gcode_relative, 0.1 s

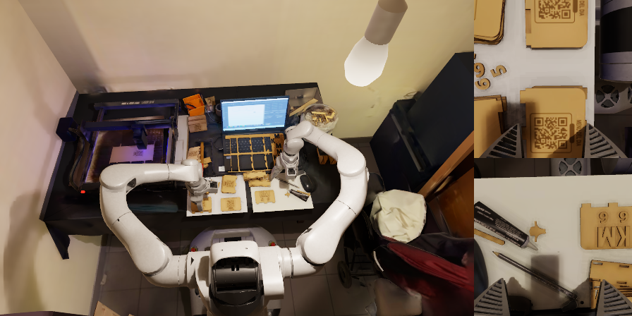R 500 -272 81, -1 0 -100, 3 100 0, 102. L 408 149 35, 1 0 -100, -100 0 -1, 67. Camera -165 7 1399, 52 -3 -86, -7 -100 0

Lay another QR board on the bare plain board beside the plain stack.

T1 G91 G1 X0.0 Y0.0 Z0.0 A0.0 B0.0 C0.0 S104.2
T2 G91 G1 X-0.2 Y0.5 Z-3.1 A0.0 B0.0 C0.0 S63.5
